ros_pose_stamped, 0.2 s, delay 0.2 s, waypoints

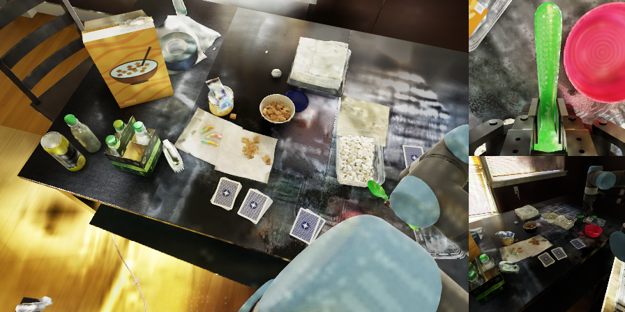R 380 -225 127, 0 0 -100, -65 76 0, 14. Camera 134 173 855, 45 0 -89, 0 -100 0
pose: {position: {x: 0.3802, y: -0.2252, z: 0.1274}, orientation: {x: -0.346, y: 0.938, z: 0.001, w: 0.000}}
gripper: {position: 0.0136}

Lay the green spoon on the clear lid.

pose: {position: {x: 0.3661, y: -0.3023, z: 0.1251}, orientation: {x: -0.278, y: 0.961, z: 0.001, w: 0.000}}
gripper: {position: 0.0000}
